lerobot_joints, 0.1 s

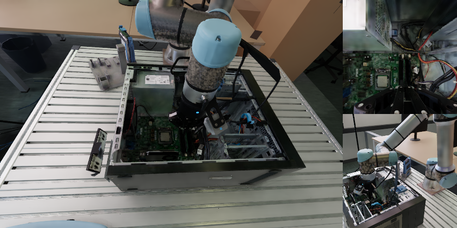R joints 72 -80 121 -131 -90 -18, 486 -21 63, 0 0 -100, 0 100 0, 3. Camera 734 -124 485, -59 11 -80, 5 99 10
{"j1.pos": 71.7, "j2.pos": -79.7, "j3.pos": 121.2, "j4.pos": -130.9, "j5.pos": -90.1, "j6.pos": -18.4, "grip.pos": 4}

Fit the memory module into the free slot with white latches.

{"j1.pos": 71.6, "j2.pos": -79.3, "j3.pos": 121.6, "j4.pos": -131.7, "j5.pos": -90.1, "j6.pos": -18.6, "grip.pos": 0}
